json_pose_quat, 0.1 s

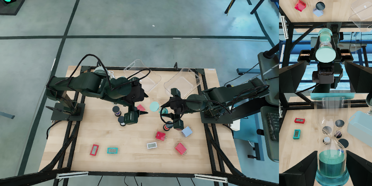R -71 -90 307, 1 81 -58, 100 -2 -1, 35. L -70 -3 393, -1 -79 -61, 100 -2 1, 69. Camera -263 24 935, 41 0 -91, 2 -100 1
{"right": {"position": [-0.071, -0.090, 0.307], "rotation": [0.323, -0.639, -0.619, -0.322], "gripper": 0.035}, "left": {"position": [-0.070, -0.003, 0.393], "rotation": [0.310, 0.641, 0.629, -0.312], "gripper": 0.069}}

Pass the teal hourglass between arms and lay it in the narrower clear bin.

{"right": {"gripper": 0.015}, "left": {"position": [-0.069, 0.018, 0.407], "rotation": [0.309, 0.640, 0.630, -0.312], "gripper": 0.070}}
